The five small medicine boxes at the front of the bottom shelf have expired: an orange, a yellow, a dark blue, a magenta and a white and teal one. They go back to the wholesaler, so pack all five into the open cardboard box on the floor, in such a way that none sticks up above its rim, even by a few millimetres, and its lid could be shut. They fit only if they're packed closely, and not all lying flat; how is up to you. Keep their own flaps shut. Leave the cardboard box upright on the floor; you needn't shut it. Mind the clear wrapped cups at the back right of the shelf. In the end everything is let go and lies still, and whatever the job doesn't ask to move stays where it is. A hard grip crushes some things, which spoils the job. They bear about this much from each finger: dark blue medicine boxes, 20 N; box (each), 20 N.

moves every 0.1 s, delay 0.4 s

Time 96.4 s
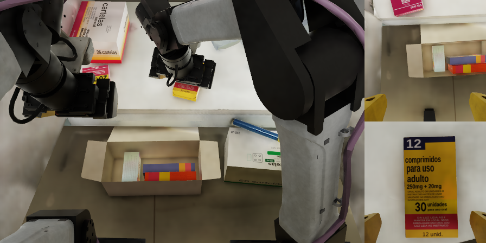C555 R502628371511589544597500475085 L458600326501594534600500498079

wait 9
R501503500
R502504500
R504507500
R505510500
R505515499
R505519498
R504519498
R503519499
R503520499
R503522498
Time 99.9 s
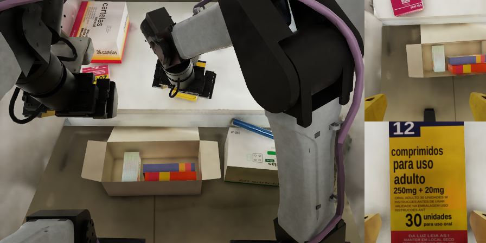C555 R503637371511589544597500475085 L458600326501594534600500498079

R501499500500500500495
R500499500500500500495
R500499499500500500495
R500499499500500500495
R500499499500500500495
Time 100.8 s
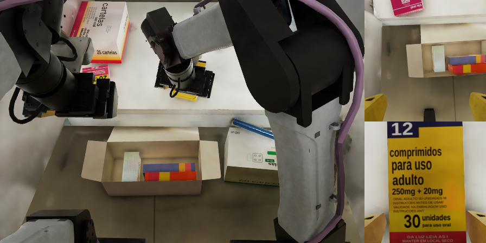C555 R504637371511589544597500475075 L458600326501594534600500498079

R500499500500500500495
R500499500500500500495
R500499500500500500495
R500499500501500500495
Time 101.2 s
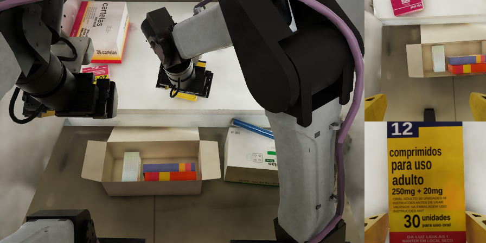C555 R504637371511589544597500475068 L458600326501594534600500498079

R499499500501500500495
hold
hold
hold
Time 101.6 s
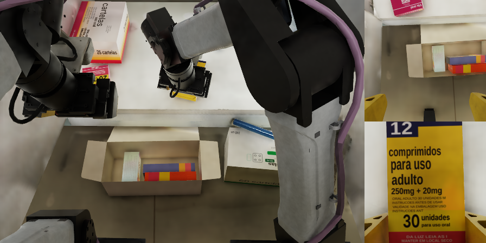C555 R504637371512589544597500475062 L458600326501594534600500498079

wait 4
R500493498 L500500500500500500495
R500486496 L500500500500500500495
R499478487504501503500 L500500500500500500495
R497471480508502506500 L500500500500500500495
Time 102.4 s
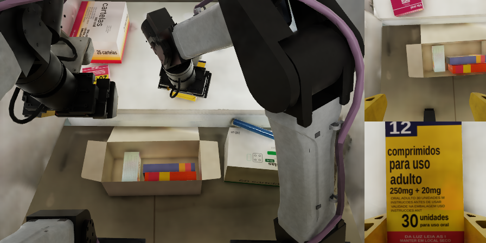C555 R504637371512589544597500475060 L458600326501594534600500498079

R492471472514503511500 L502500501500502499495
R486474473519504515500 L505501502500504497495
R483479474522505517500 L513501505499508492495
R482481477524506519500 L521501508499513488495
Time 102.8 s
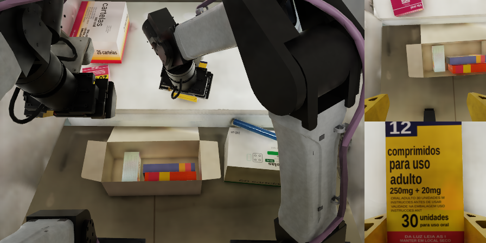C555 R505635367511589544597501474060 L458600326501594534600500498072

R481479479525507520500 L526501511500517484495
R481476481527508521500 L529499513501520482495
R481474482527509522500 L530497515502522481495
R482473481527509523500 L531496515502523481495
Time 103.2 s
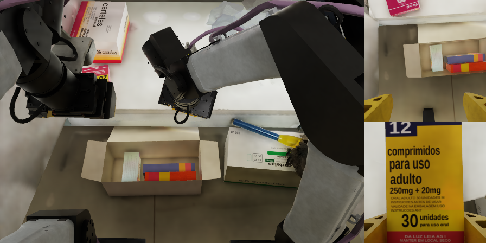C555 R504632354503584555596513474060 L459601326505595532600496495066

R483473480527509524500 L531496515503523481495
R484472479527510524500 L531496514503523480495
R485472480526510524500 L531495513503523480495
R486471481525511524500 L531495513502522480495
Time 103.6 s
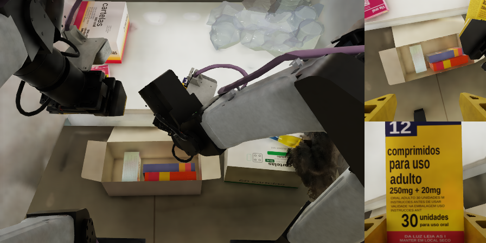C555 R501631342494571570592532476060 L466603328524593526596481480059

R490473487521510521500 L530495512502522480500
R493477492517510518500 L530495510502522480500
R497484499512508512500 L529496508501522480500
R499489502508507508500 L527495507501520482500
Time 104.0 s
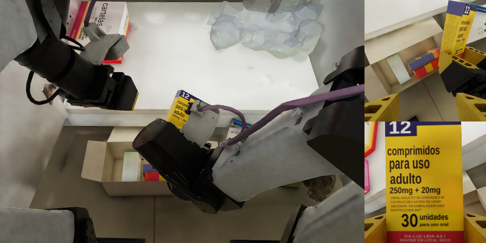C555 R497628332486553584585550482060 L474604332544588517585465462052

R499492503505505505500 L524494503501517484500
R498495502503503503500 L522494500501514486500
R498497501 L519493499500512487500
R497498500 L517494499499511488500
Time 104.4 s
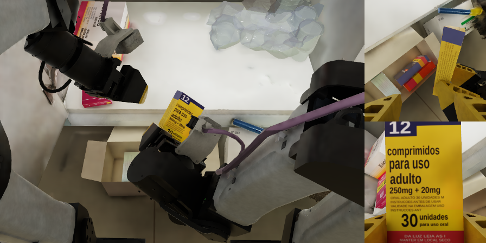C555 R494623328484538591576564486060 L480605337559580507571452447050

R497499500 L516495499498510488500
R497499500 L514495497498508490500
R497498501 L514494497498508490500
R497497501 L514494498498508490500
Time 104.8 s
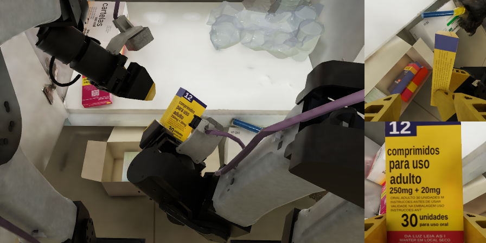C555 R495622329486535593573567486060 L484606339567574500558447438050

R497497501 L512494497498506491500
R498498501 L510495495497504493500
L508494494497502494500
L508494494497502494500
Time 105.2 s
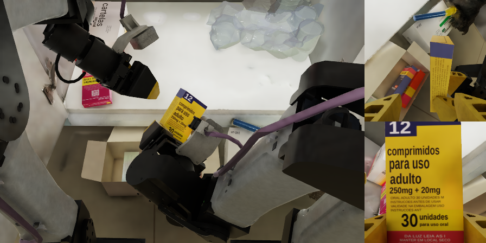C555 R495622328487534593573567486060 L486606340571570495551444434050

L507494495497502495500
L507494495497501495500
L506495496497501496500
L504497497498500497500
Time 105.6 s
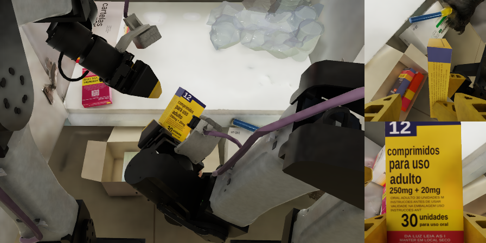C555 R494622329486534593573567486060 L488606341572569493547443433050

L502498498
hold
hold
hold
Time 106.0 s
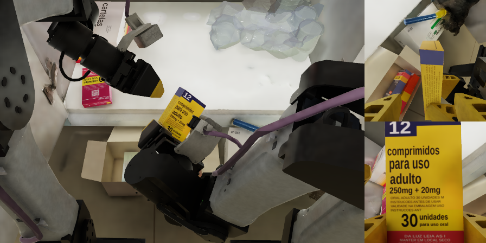C555 R494622329486534593573567486060 L489605340574566491545440433050

hold
L502503500
L506505501
L511509500
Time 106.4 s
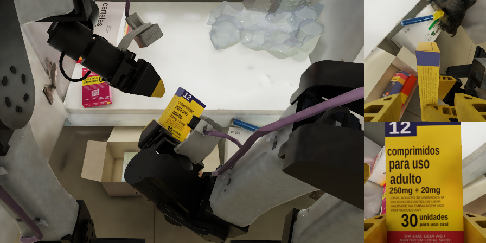C555 R494622329486534593573567486060 L490604339575565490544439434050

L514512500
L513513500
L511511501
L508509502501497500500
L507508502501497500500
L507506502501497500500
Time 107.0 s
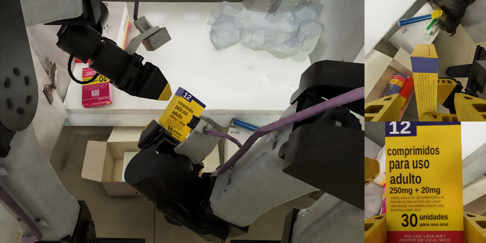C555 R494622329486534593573567486060 L493606339575565488542439433050

L506505502
L506504501
L506504500
L504503501
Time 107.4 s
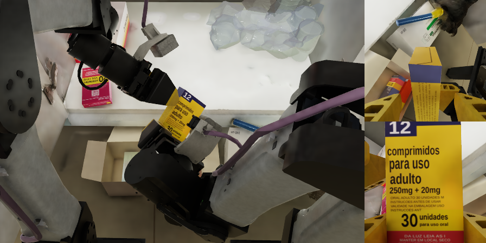C555 R494622329486534593573567486060 L496610338575565488543439434050

L502501501
L500499502
hold
hold
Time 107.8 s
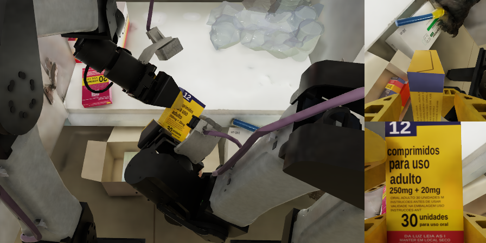C555 R494622329486534593573567486060 L498611338575565488543438434050

hold
L500498500
L500497501
L500498501
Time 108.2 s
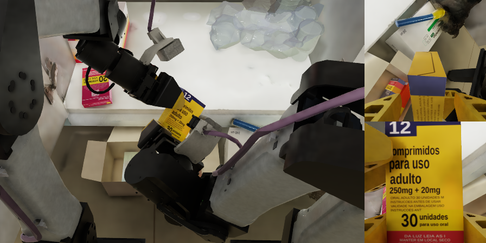C555 R494622329486534593573567486060 L498612338575565489543439434050

hold
hold
hold
hold
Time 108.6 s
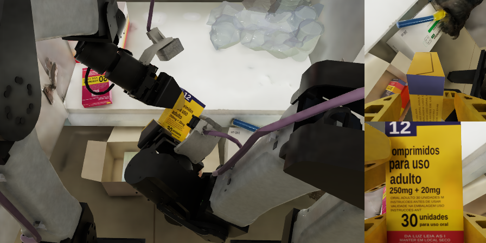C555 R494622329486534593573567486060 L498611338575565491544440434050

L500501500500500500495
L500500500500500500495
L500500500500500500495
L500500500500500500495
L500500500500500500495
L500500500500500500495
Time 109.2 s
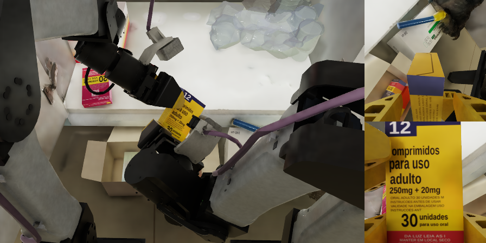C555 R494622329486534593573567486060 L498611338575565491544440434047

L500500500500500500495
L500500500500500500495
L500500500500500500495
L500500500500500500495
